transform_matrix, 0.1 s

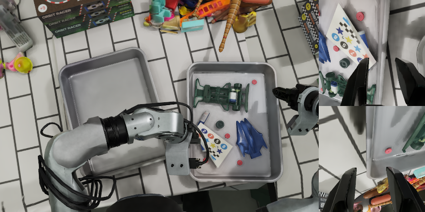R 301 -347 60, 46 21 -86, 10 95 29, 34. L 201 -91 57, -13 -28 -95, 11 95 -29, 33. Camera 159 -17 779, 18 -2 -98, -10 -100 0
right matrix: -0.884 0.098 0.457 0.301 0.217 0.952 0.214 -0.347 -0.414 0.289 -0.863 0.060; gripper: 0.034
left matrix: -0.986 0.109 -0.130 0.201 0.142 0.950 -0.277 -0.091 0.093 -0.292 -0.952 0.057; gripper: 0.033

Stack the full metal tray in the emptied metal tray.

right matrix: -0.882 0.100 0.461 0.303 0.223 0.950 0.220 -0.345 -0.416 0.296 -0.860 0.053
left matrix: -0.986 0.108 -0.128 0.201 0.140 0.951 -0.276 -0.093 0.091 -0.290 -0.953 0.050; gripper: 0.032
